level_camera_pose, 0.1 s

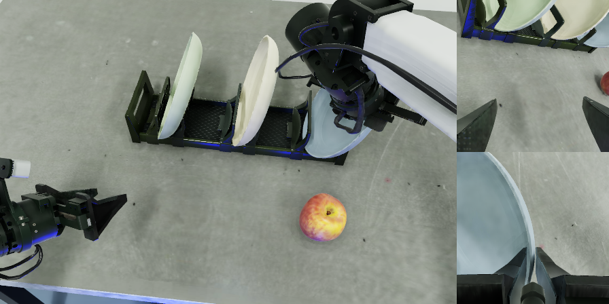R 222 469 402, 51 80 30, 72 -22 -66, 7. L -181 524 295, 66 44 61, 74 -52 -42, 77. Camera 623, 0 81 58, 100 0 0
R555617351551580530572478434007 L455631324566544561574448458077

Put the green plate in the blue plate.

R560604346553579531571478433000 L462620338572551548569454445054
